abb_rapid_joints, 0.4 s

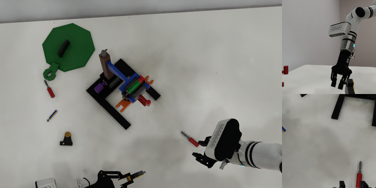R joints 1 78 -128 -110 57 47 -22, 232 -178 71, 22 42 -88, 83 -55 -6, 30. L joints -3 -101 156 50 5 68 -15, 168 26 126, 30 -94 -14, -95 -29 -6, 12. Camera 111 -3 1038, 29 -3 -96, -9 -100 0
T_ROB_R: MoveAbsJ [1.3,77.9,-128.3,-110.5,57.1,47.1,-21.5], vmax, fine, tool0;
T_ROB_R: g_MoveTo 30.1;
T_ROB_L: MoveAbsJ [-2.9,-100.6,155.8,49.9,4.6,68.1,-15.4], vmax, fine, tool0;
T_ROB_L: g_MoveTo 11.8;

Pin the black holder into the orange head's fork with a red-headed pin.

T_ROB_R: MoveAbsJ [-5.2,82.1,-125.9,-113.5,45.7,51.1,-13.8], vmax, fine, tool0;
T_ROB_R: g_MoveTo 30.9;
T_ROB_L: g_MoveTo 0.0;
